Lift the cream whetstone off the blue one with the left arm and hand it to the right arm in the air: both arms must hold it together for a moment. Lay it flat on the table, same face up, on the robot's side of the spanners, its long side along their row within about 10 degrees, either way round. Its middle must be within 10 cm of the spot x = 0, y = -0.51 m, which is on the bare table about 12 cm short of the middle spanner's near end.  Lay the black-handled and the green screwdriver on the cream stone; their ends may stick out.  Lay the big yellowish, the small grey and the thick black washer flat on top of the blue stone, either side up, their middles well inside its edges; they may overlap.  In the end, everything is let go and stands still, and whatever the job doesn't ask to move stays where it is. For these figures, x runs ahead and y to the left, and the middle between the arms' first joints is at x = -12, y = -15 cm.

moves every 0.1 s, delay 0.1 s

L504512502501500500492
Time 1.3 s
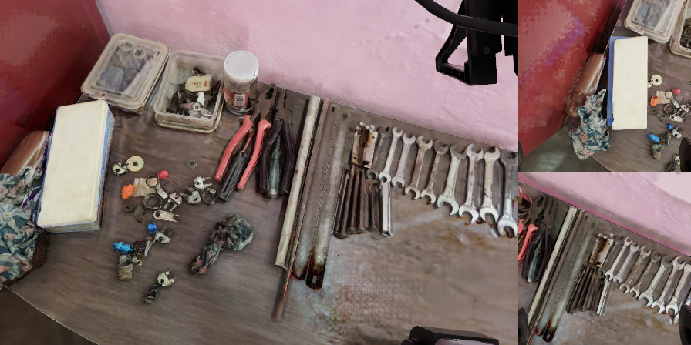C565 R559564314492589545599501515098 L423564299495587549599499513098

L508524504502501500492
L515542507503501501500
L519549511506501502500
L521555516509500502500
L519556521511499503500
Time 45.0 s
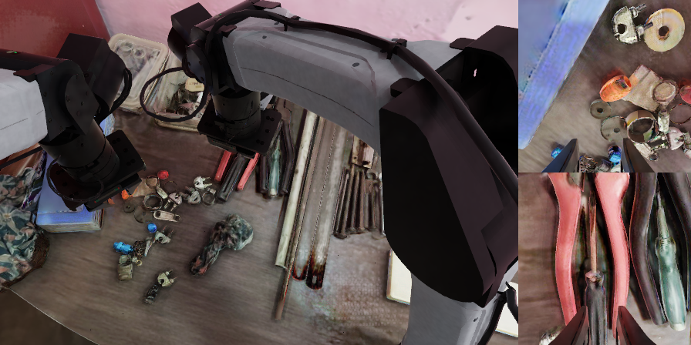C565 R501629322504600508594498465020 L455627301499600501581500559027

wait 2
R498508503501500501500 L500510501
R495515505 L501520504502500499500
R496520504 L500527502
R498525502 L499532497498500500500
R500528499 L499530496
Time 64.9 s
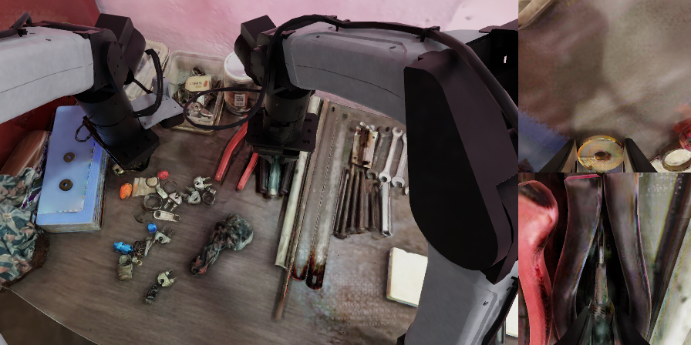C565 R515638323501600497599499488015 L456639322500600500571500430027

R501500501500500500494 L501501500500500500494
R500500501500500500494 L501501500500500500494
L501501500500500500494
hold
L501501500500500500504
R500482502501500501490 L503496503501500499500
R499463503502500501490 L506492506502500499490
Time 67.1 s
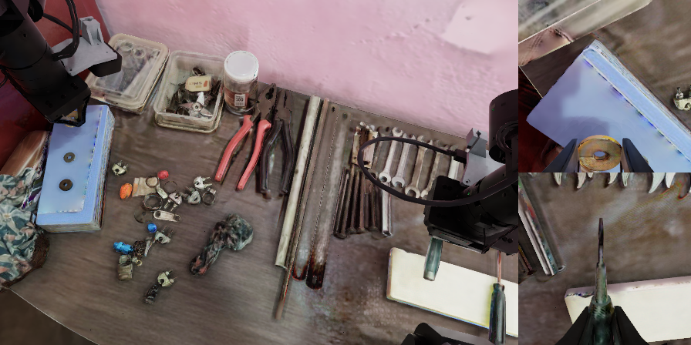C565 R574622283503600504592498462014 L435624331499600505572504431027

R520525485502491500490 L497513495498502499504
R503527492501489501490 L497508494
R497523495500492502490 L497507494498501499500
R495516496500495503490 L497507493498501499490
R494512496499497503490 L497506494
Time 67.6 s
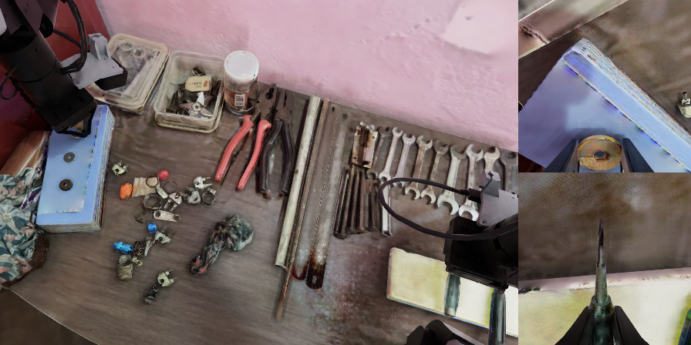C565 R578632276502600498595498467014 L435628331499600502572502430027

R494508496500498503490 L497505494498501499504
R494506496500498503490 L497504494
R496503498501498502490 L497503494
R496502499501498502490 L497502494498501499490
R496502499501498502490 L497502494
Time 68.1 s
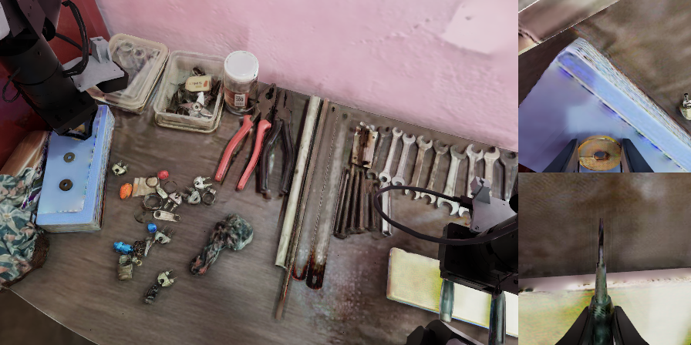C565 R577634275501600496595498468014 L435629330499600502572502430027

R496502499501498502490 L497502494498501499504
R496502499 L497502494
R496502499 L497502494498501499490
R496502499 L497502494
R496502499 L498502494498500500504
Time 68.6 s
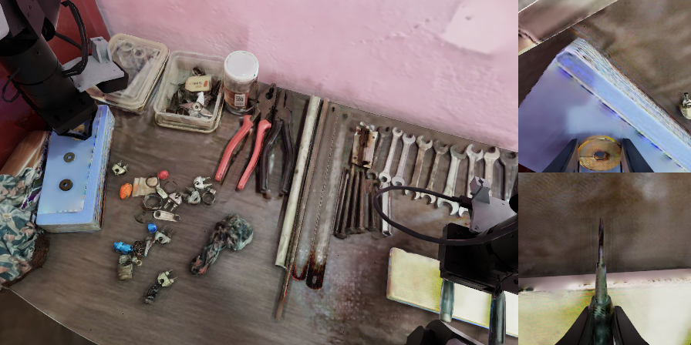C565 R577634275501600497595498469014 L435629330500600502571501429027

R496502499 L498502494
R496502499 L498502495498500500490
R497502499 L498502495
R497502499 L498502495498500500504
R497502499 L498502495
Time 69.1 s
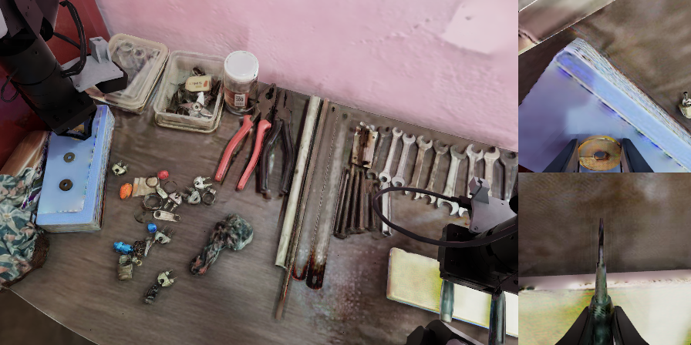C565 R577634275501600497595498470014 L435629330501600502570501429027

R497502499 L498502495
R497502499500501502515 L498502495498499501515
R497502499500501502515 L498502495498499501515
R497502499500501502512 L498502495498499501511
L501502495
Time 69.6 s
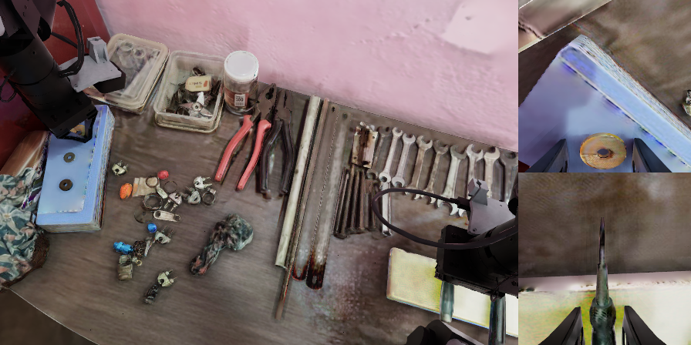C565 R577635274500600498595499470027 L434629331501600502571501429041

L501502495
R498500500 L501502495
R498500500 L501502495
R498500500 L502502495
R503480508503500499500 L501482499501500500500
R507460516507501497500 L501463503503500500500
R511445521507501497500 L501447509503500500500
R514438523506501496500 L499434521507500501500
R506456506498501500500 L499446519504500500500
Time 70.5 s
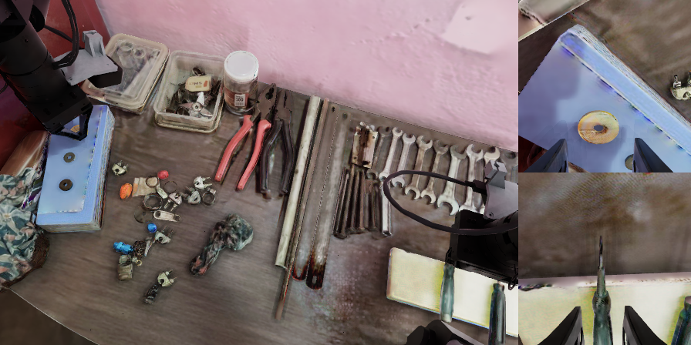C565 R580622281503600506595499470028 L434618332500600503571502429041

R498474491491501504500 L501468507497500500500
R494489485490501505500 L502490497494500499500
R497491489494500503500 L502497495495500499500
R500490496 L502493499
R503490501 L501490504
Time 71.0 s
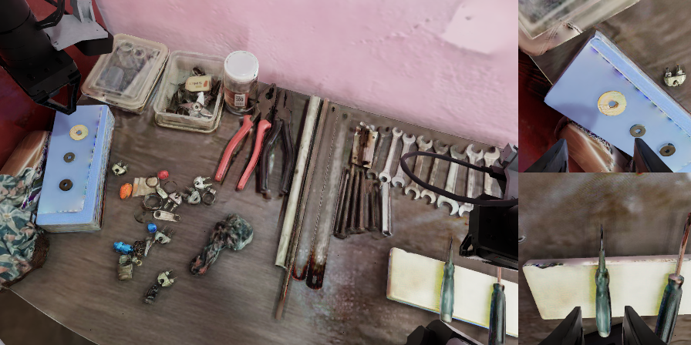C565 R578619278497600497595502470028 L434613333500600497571498429041

R503490503 L501490507504500500500
R504490503 L501490508505500500500
R504490503 L500490509505500500500
R504490503 L501490509505500500500
R504490503 L501490509505500500500
R504490503 L501490509505500500500
R504491503 L501490509505500500500
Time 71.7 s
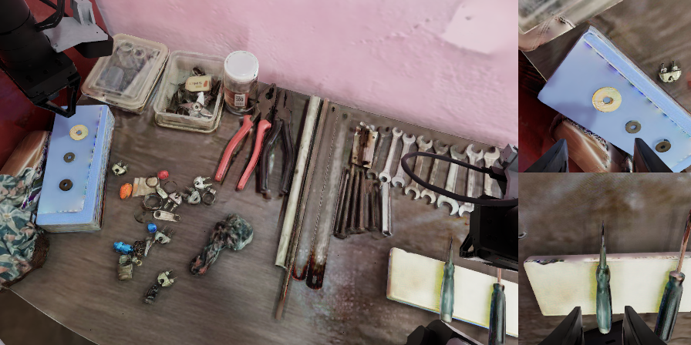C565 R578617279497600498595502470028 L434613332500600496571497429041

R503494501 L501490509505500500500
R502497500 L501491508505500500500
R502498499 L501493506504500500500
R502498500 L501495504
R502498500 L501495504
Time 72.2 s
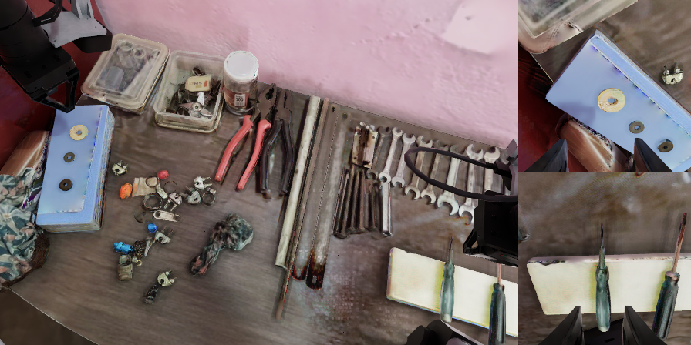C565 R579616279497600498595502470028 L434612333500600498571499429041

R502498500 L501495504
R502498500 L501496504
R502498500 L501496504
R502498500 L501496504
R502499500 L501496504
L500496504
L500496503
L500496503
L501496503
L501496502
L501496502
L501496502
L501496502
L501496502
L500496502
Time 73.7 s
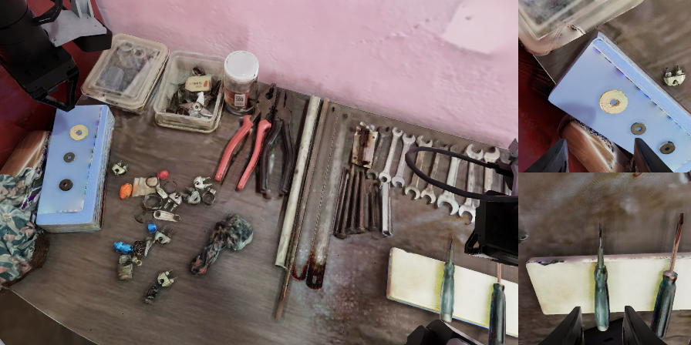C565 R579616279498600498595501470028 L434612334500600499571499429041

L500496501
L500496501
L501496501
L501496501
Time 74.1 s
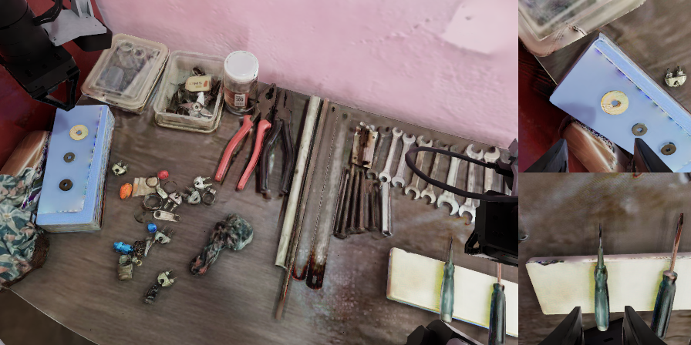C565 R579616279498600498595501470028 L434612334500600499571500429041

done
